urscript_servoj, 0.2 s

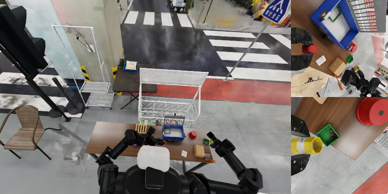R joints 52 -84 -33 -99 -36 46 16, 390 -648 106, 40 -27 -88, 49 -75 45, 36. L joints -26 24 -37 -119 76 67 13, 349 -130 192, 18 -81 -56, -78 -46 43, 18. Camera -51 58 1303, 64 0 -77, 4 -100 3
servoj([0.9068, -1.4628, -0.5819, -1.7310, -0.6328, 0.8089, 0.2779]) # right
rq_move(156) # right
servoj([-0.4622, 0.4187, -0.6498, -2.0838, 1.3287, 1.1648, 0.2354]) # left
rq_move(206) # left

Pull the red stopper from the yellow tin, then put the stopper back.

servoj([0.9064, -1.3295, -0.7161, -1.9361, -0.5339, 0.9396, 0.3676]) # right
rq_move(255) # right
rq_move(255) # left
